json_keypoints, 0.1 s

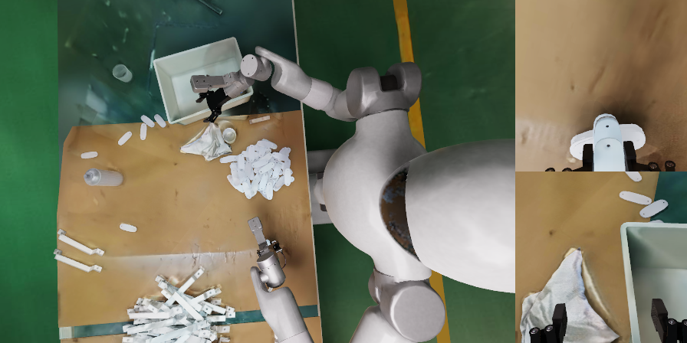R 460 -320 204, 77 22 -60, 28 -96 1, 71. L 263 216 61, 0 0 -100, -93 -38 0, 26. Camera 287 -31 994, 0 -7 -100, -100 7 0
{"right": {"points": [367.5, -346.2, 275.6, 447.1, -276.2, 203.3, 472.8, -363.1, 204.3]}, "left": {"points": [263.3, 216.6, 181.3, 241.9, 207.5, 61.4, 284.1, 224.6, 61.2]}}

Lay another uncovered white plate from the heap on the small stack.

{"left": {"points": [263.1, 218.1, 160.0, 243.2, 210.1, 40.1, 281.6, 225.7, 39.8]}}
